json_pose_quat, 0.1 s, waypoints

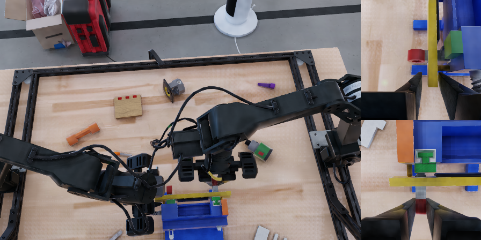R -71 -103 123, -26 2 -97, 3 100 1, 13. L -98 41 120, 0 -51 -86, -100 1 0, 21. Camera -271 -10 904, 44 -3 -90, -8 -100 -1
{"right": {"position": [-0.071, -0.103, 0.123], "rotation": [0.130, -0.014, -0.991, -0.007], "gripper": 0.013}, "left": {"position": [-0.098, 0.041, 0.120], "rotation": [0.188, 0.678, -0.685, 0.188], "gripper": 0.021}}

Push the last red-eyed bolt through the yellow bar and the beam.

{"right": {"position": [-0.080, -0.102, 0.123], "rotation": [0.131, -0.018, -0.991, -0.003], "gripper": 0.010}, "left": {"position": [-0.098, 0.041, 0.119], "rotation": [0.186, 0.678, -0.686, 0.188]}}
